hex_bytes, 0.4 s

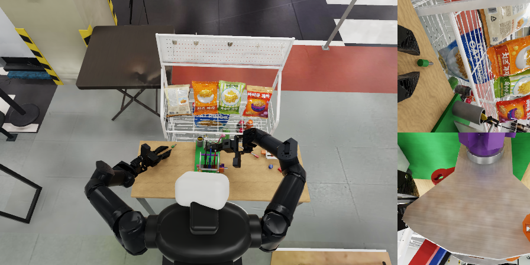R 55 1248 615, -87 49 10, -50 -87 -7, 8. L -176 1323 652, 64 42 65, 74 -10 -67, 30. Camera 1347, 1 86 50, 100 -1 0

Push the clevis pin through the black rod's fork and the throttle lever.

800800800800800800FFF80D7EF8BE7E87FE811B0E
